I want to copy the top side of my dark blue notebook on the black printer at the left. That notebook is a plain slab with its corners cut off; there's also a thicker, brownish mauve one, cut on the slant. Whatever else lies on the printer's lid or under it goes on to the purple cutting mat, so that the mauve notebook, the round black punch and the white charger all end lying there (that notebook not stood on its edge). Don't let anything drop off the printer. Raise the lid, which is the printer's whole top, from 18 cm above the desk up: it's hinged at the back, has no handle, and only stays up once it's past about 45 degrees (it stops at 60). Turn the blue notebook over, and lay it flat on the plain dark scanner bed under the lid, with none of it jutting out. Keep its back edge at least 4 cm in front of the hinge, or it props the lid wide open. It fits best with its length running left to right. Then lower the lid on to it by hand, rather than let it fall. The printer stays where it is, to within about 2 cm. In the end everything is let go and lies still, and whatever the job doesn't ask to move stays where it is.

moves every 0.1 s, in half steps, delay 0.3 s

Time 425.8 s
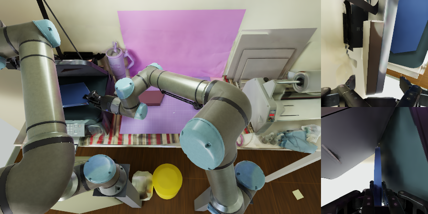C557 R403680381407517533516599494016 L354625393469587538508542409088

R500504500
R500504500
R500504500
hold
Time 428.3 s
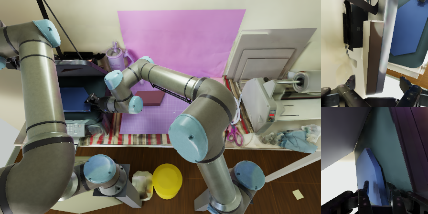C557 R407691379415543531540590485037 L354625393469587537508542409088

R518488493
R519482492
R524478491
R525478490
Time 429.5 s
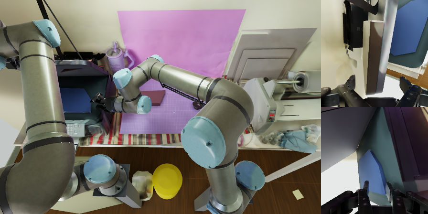C557 R415685376415542531540591485037 L354625393469587538508542409088

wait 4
R509498498 L498510507
R517500496 L496520514501502502500
R520500497 L496522514
R522500498 L494522512
R526498497 L493524511
R529498495 L490528510
R529498495 L491526508
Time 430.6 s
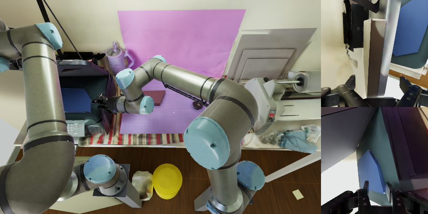C557 R419685375415543531540591485037 L354628395469587538507542410088

R529500495 L491526508499500498492
R530500496 L492526506499500498492
R532500495 L491524505500500500485
R530498496 L494522502500500500493
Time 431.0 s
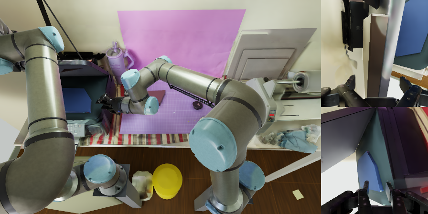C557 R424685375415543531540591485037 L352633397469587538507542410087

R529498495 L495520494506500501486
R529498495 L497520487510500500493
R531500493 L497518477513498500489
R532500495 L500518474510498500500
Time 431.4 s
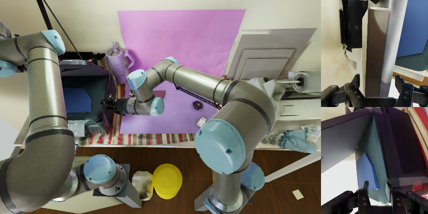C557 R430685374415542531540591485037 L351637398469587539507543410073

R519500498 L499512480
R519498498 L501512482504500499500
R520500497 L499514480504500499500
R530498496 L500518474507500499500
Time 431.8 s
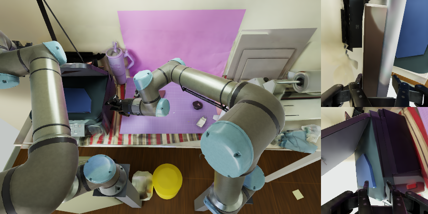C557 R435685373415542531540591485037 L351640394469584544508549413062

R530498496 L500518477507500499500
R529498495 L499518480510500500500
R526498494 L499520480510498500500
R525498496501500502507 L500520477510498500500
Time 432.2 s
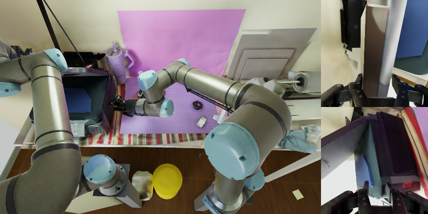C557 R441685372415542531540591485037 L351643390469582548508553415062

R523496497501500502507 L500520477507498499500
R520496497500500500514 L499520480507500499500
R516496497500500500508 L501520482507500499500
R514498499500500500514 L501522482509500498500
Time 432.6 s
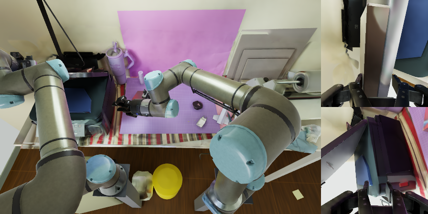C557 R445684371415542531539591486044 L351646387469579553509557419062

R514496499500500500508 L501522482509500498500
R512494498500500500514 L499522483507500499505
R509494498500500500508 L499520483508498501505
R507496499500500500514 L499520483508498501506
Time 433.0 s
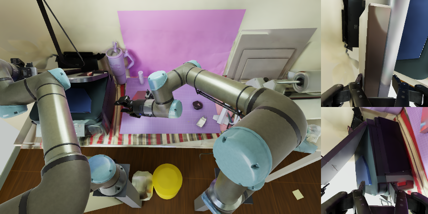C557 R448683370415542531539591486059 L351650383470577557509562422062

R507496499500500500507 L499522483509498498500
R509494498500500500514 L499522486509500498500
R509494498500500500508 L499524486509500498500
R509492498500500500515 L499522486508500501500
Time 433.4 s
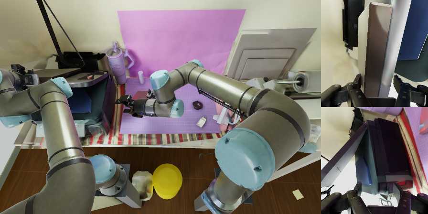C557 R449683370415542531539591486073 L351654381469574560510566425067

R507494499500500500508 L499522486507500499500
R507492499500500500507 L500522487507500499506
R507494499 L500524487509500498506
R509492498 L500526487510498500508
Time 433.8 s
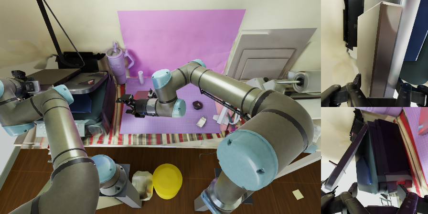C557 R451681370415542531539591486087 L350657379469571564510569428068

R509492498 L499524486510498500500
R509490498 L498524488507500499500
R506492498 L498524488507500499500
R507492499 L500526490507500499500
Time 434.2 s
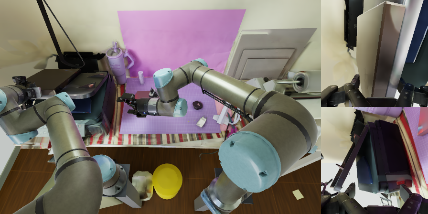C557 R452680370415542531539591486088 L350662376469567568511573433076

R507492499 L500524490509498498500
R509490498 L498524491509500498507
R509488498 L498524491509500498507
R509488498 L498526491507500499509
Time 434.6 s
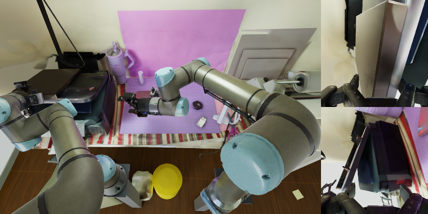C557 R454678369415542531539591486088 L350666375470564571511576436076

R507488499 L499526493507500499500
R507488499 L499526493509500498500
R507486499 L499526493509500498500
R507486499 L499526493509498498500
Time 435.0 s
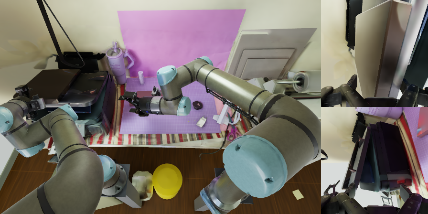C557 R455676369415542531539591485088 L350670373470560574511579440085

R507486499 L501526492508498501500
R507486499 L501526492510500500500
R506484501 L501526492509500498500
R506484501 L499524493506500498500
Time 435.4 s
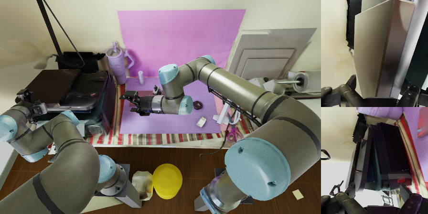C557 R457674369415542531539591485088 L350675372470556577512583445085

R508484501 L501520494504500499500
R508482501 L499518496506500501500
R507482499 L499516496
R506482501 L499514496504498499500
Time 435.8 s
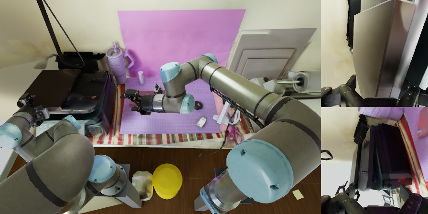C557 R458671368415542531539591485088 L350679371470552580512585449085

R507482499 L499510496504500499500
R507482499 L504502489
R507482499 L506494482
R507482499 L510488477
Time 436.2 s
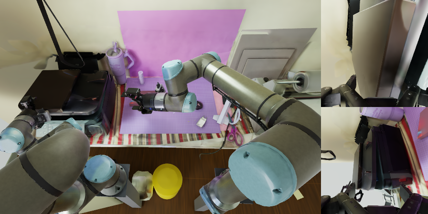C557 R460669368415542531539591485088 L350681371470550581513587452085

R508482501 L507488477
R506488501 L506492485
R504488502 L506492485
R503488500 L507492484
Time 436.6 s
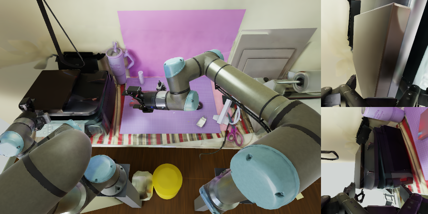C557 R461666368415542531539591485088 L351680367470549582513587452085

R503486500 L506492482
R504486499 L506490482
R506484501 L507486479
R508482501 L508480478
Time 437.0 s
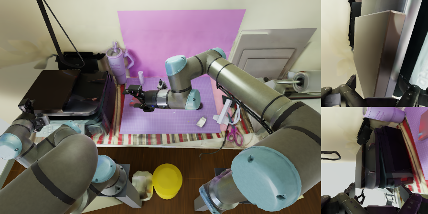C557 R462664368415542531539591485088 L352678365470549582513587452085

R508482501 L506478482
R507480499 L506474485
R507480499 L504470486
R503486500 L501480492
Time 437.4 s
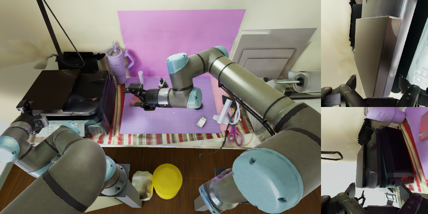C557 R463661367415542531539591485088 L353675361471550582513587452085

R501494502 L500490497
hold
hold
hold
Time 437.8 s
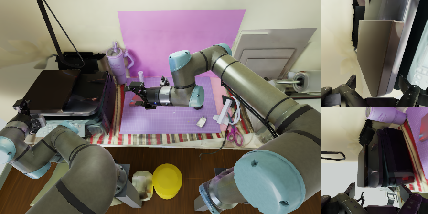C557 R464658367415542531539591485088 L354672360471550582513587452085

hold
hold
hold
hold
